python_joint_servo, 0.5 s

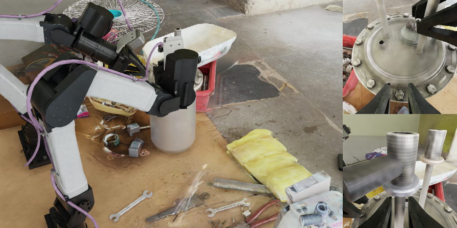R joints 11 88 53 28 -65 -9, 354 32 299, 24 97 -5, 97 -24 5, 17. L joints -20 54 49 -28 -1 0, 299 82 261, 79 -27 -55, -33 -94 -2, 19. Camera -86 -905 859, 35 74 -58, 90 -44 0
right.servo_j([0.187, 1.527, 0.929, 0.484, -1.134, -0.160])
right.gripper.move(0.017)
left.servo_j([-0.350, 0.948, 0.863, -0.495, -0.020, 0.007])
left.gripper.move(0.019)

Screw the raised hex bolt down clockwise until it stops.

right.gripper.move(0.000)
left.servo_j([-0.615, 1.063, 0.960, -0.602, -0.591, -0.434])
